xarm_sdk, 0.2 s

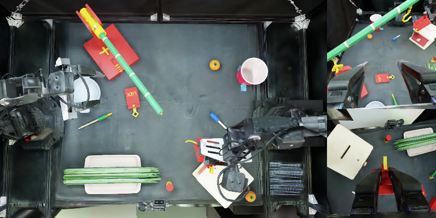R -119 -149 257, -49 28 -83, 18 96 22, 12. L 94 155 342, 13 -86 -50, -99 -14 -1, 56. Camera -6 4 1005, 6 -2 -100, 0 -100 2
right.set_servo_cartesian([-119.0, -149.1, 256.8, 164.9, -31.3, 177.3])
right.set_gripper_position(159)
left.set_servo_cartesian([94.3, 155.4, 341.9, -179.3, -60.2, -82.5])
left.set_gripper_position(762)

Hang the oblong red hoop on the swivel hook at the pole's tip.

right.set_servo_cartesian([-101.4, -126.8, 270.7, 166.8, -40.5, 168.2])
right.set_gripper_position(0)
left.set_servo_cartesian([94.3, 155.6, 341.8, -179.1, -60.1, -82.7])
left.set_gripper_position(767)
